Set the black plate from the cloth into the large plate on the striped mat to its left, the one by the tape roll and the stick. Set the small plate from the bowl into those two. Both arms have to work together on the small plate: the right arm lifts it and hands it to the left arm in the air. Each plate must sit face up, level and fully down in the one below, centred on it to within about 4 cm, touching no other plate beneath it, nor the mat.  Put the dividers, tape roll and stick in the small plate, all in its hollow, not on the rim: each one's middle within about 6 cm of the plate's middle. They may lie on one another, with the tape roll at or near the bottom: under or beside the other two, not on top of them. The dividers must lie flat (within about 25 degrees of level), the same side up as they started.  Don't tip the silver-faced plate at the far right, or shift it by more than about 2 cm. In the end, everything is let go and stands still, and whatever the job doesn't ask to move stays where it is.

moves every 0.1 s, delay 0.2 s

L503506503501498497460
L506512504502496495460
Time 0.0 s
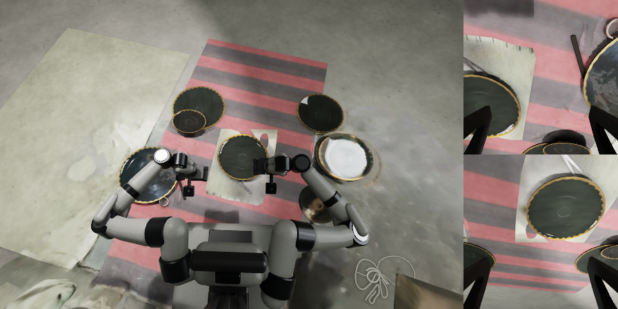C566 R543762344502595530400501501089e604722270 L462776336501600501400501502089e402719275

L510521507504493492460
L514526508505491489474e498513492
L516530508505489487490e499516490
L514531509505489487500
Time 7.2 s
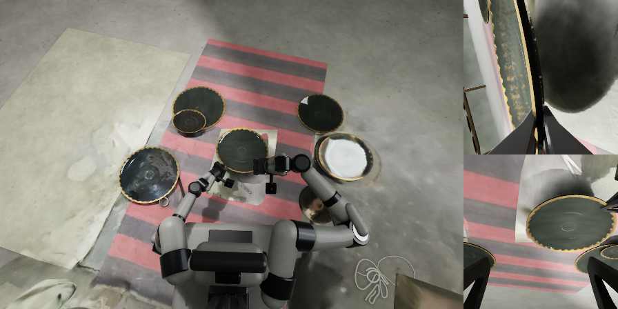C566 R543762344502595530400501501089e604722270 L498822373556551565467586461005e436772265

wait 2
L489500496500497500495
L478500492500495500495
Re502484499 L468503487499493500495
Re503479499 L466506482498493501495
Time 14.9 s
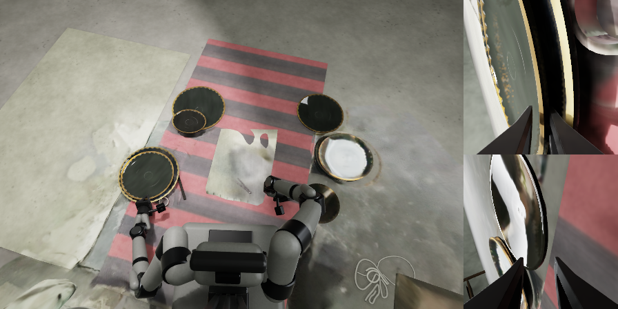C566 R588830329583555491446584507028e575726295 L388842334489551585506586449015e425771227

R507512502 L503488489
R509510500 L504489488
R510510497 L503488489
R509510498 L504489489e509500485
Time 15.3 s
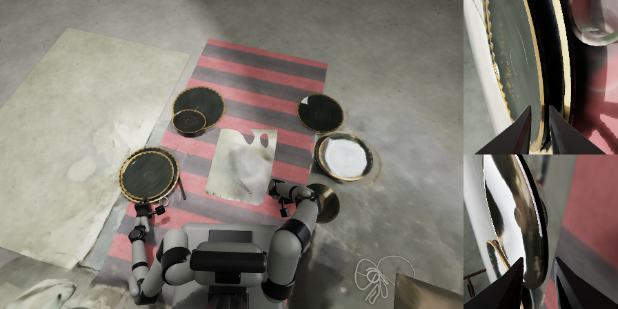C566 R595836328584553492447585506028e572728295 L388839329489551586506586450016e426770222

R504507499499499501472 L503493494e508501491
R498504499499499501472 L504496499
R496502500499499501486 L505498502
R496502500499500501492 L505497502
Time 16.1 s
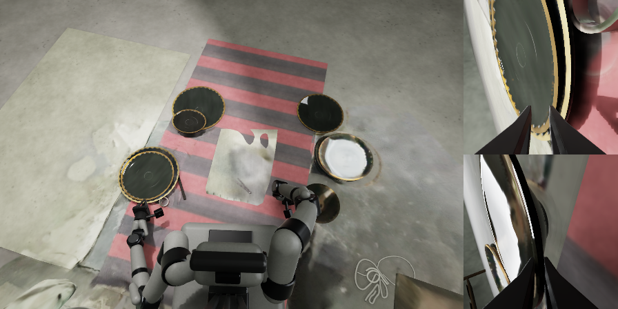C566 R599838327584553492447585506009e572730294 L388835326488550586506587450016e428770217

R500467506500500494492 L508476508
R505461507500501492493 L507474508
R507462507500501492495 L509474508e515505494
R511463506500500491495e498475504 L509475508e518507496
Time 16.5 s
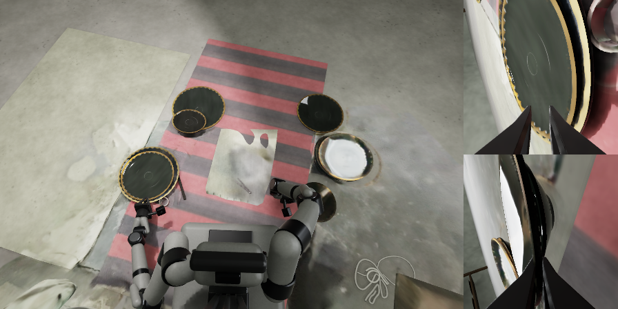C566 R596831329586551492449586504006e573725295 L392829328490550586505586450016e430770215

R511476502500500494495e495482504 L506482505
R507487504501500496495 L505489504
R502494505 L501494500
R503496502 L501494501e511506502
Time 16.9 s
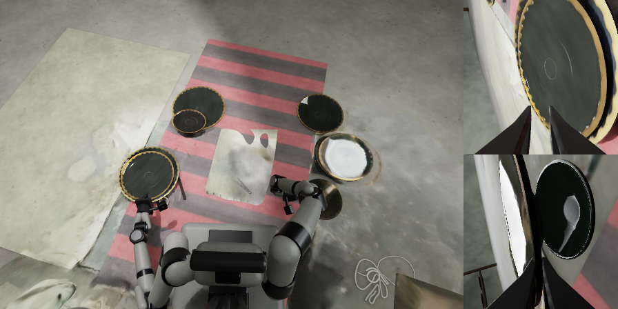C566 R598821329589545492456590503006e573719296 L396820331490550586506587450016e435771213

R506496500 L501493502e513507503
R506496500e491494504 L501493503
R505496501e489494505 L500491504
R500497505 L499494503
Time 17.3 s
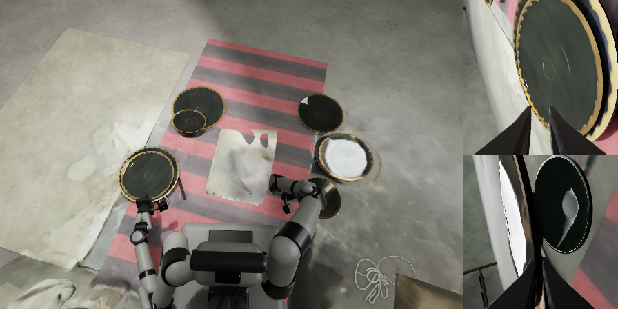C566 R597821330589544492456590503006e572718297 L397820331489551585507586449016e438773213

R497498505 L499497502e505503503
L499497502e505503503
R502500499 L499497502
hold
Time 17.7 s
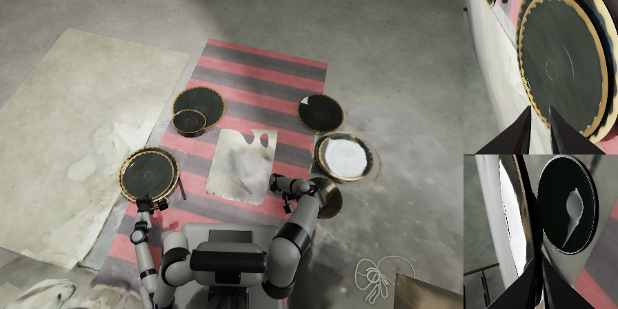C566 R598820330590544492456590504006e571717297 L397818331490551586506586450016e439773213

hold
hold
hold
hold
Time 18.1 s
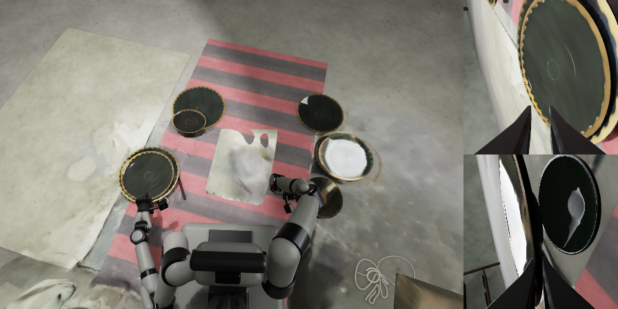C566 R598820330590543492457590504006e570717298 L397818332489550586506586450016e439773213

hold
hold
R493499501500496501495 L508498503500504499518
R486498503500492501495 L516497507499508499518
R475498505500487502495 L526494512499512499510
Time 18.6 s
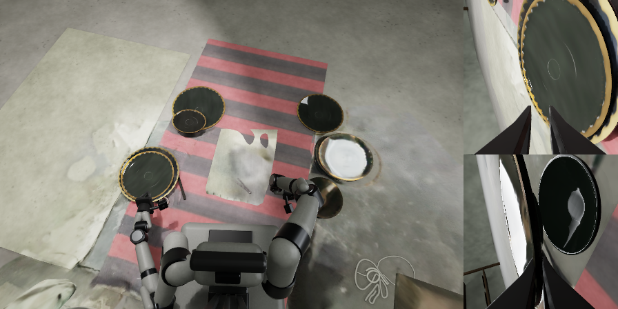C566 R598820330590543493457590504006e570716298 L397818332490550586506586450020e439773213

R471497508500484502495 L534492516500516498500e494501508
R478498506500489501495 L526495511500512498500e499503508
R479497506501489501495 L523496510499510498500
R476496507501485501495 L529496512499513498500
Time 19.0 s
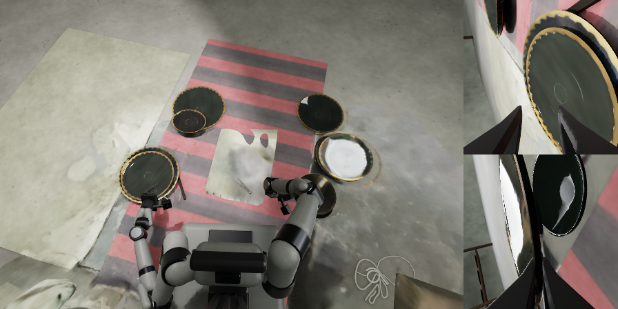C566 R589819332589546507455589496006e569714298 L407815336505551586497586449033e436773215

R478497505500487501495 L529498510499512498500
R475497507500487502495 L527494512499512498500
R472496508500485502495 L531495512498515498500
R476497505500487501495 L528495511499513498500e492501515
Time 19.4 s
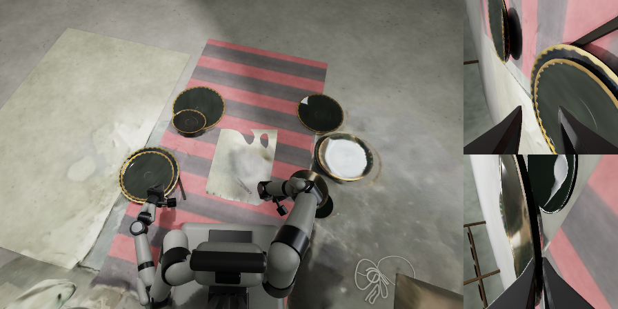C566 R581818334586547522455589489006e567712299 L417813340518552583491585449033e434773219

R474497506500487502495 L524494512499512498500e493501517
R472496506500484502495 L529497512499514497500
R476496506500487501495 L526497510499512497500
R474497506500487501495e501501500 L524494512499512499500
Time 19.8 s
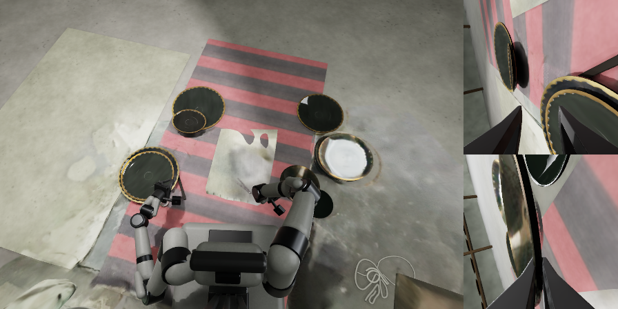C566 R571817337579548538456588480006e565710300 L429810344535553577482585450033e430773224

R472497506500484501495e503501499 L530496512498514498500
R477498503500488501495 L527496510499512498500
R477497503500488501495 L523494511499512499500
R472496506500485501495 L528496511498514498500
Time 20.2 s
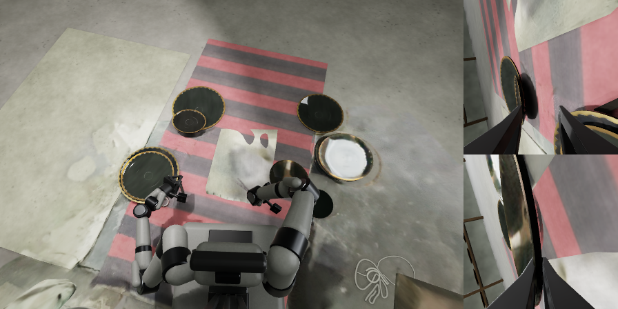C566 R561815340569550552458587473006e564708300 L441808349550552569475585453033e425771232

R474497504499486501495 L526495510499512498500
R474497504500486501495e502502500 L522493512499512499500
R472496505500484501495e504503499 L528495512498514499500
R477498503499489502495 L525494510499512498500
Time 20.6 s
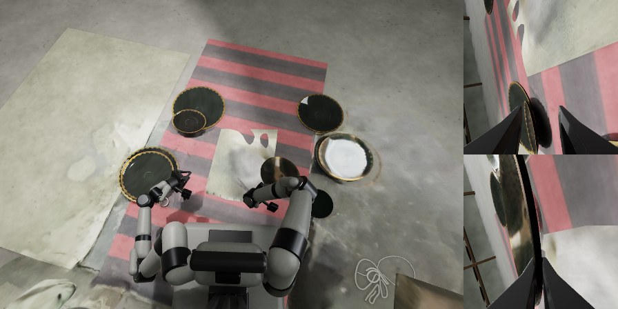C566 R551814342558550564463586466006e562707301 L452806353562552558468585458033e421769242

R475498503499488502495 L522492512500512498500
R467495506500483502495 L527495513498514498500
R473495505500486501495e502502500 L522495510499510499500
R474497503500486501495e504505499 L514491511501507500500
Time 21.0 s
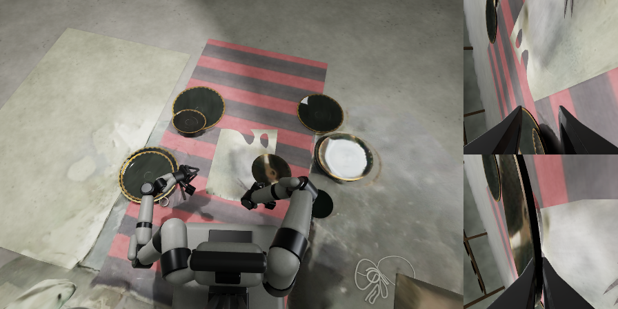C566 R542813345544552573468585459006e562708301 L463805356573553544462584462033e419766254

R471497505500484502495 L515497507499508499500
R464497505500481502495 L513501503498505499500
R462495506500480501495 L504499503
R460494506500480502495e498501501 L499502500
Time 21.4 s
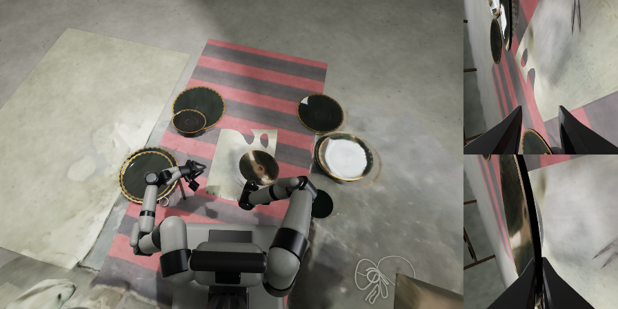C566 R530812347526552581476585453006e561707301 L470802359578552534458585467033e420763264

R464493506501482502495e502502500 L499502500
R477496503500489502495 L499503500
R483498501500491501495 L499503499
R481497503501490501495
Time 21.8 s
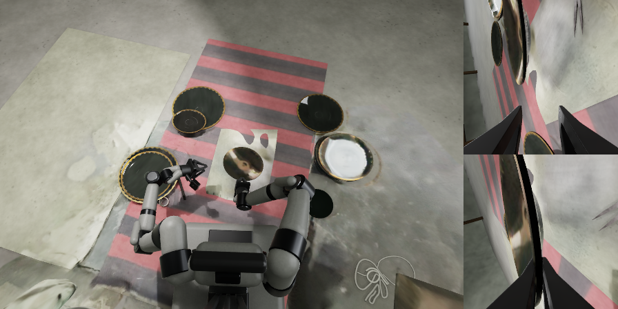C566 R516810350503552585487585448006e559706302 L471802360579552533458585467033e420763265

R481497503501491501495
R484496503500493501495
R489497503500495501495
R490497503501495501495
